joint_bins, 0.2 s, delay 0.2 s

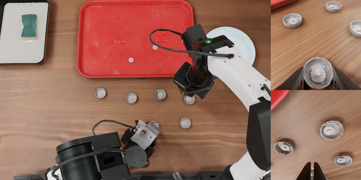R joints 19 102 68 -60 -11 56, 271 -124 74, -12 17 -98, -63 -78 -6, 5. L joints -73 114 9 73 -29 -15, 169 -22 12, 68 -57 -47, -64 -77 -1, 35. Camera 17 29 913, 30 0 -95, -2 -100 0

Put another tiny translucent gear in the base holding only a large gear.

142 127 120 135 121 142 0 128 128 128 128 128 128 80
